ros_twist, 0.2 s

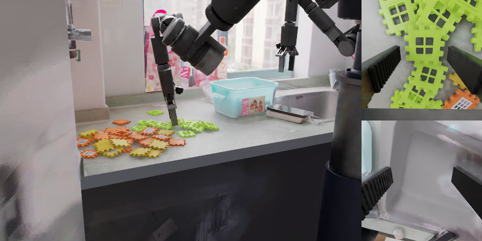R 466 -414 138, -1 4 -100, -4 -100 -4, 75. L 579 181 22, -9 -16 -98, -76 65 -3, 66. Camera -306 1113 409, 65 -71 -29, -74 -67 0

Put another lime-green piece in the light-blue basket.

right_twist: {linear: {x: 0.000, y: 0.000, z: 0.000}, angular: {x: 0.00, y: 0.00, z: 0.00}}
right_gripper: {position: 0.075}
left_twist: {linear: {x: 0.004, y: 0.019, z: -0.013}, angular: {x: 0.00, y: -0.01, z: 0.02}}
left_gripper: {position: 0.057}
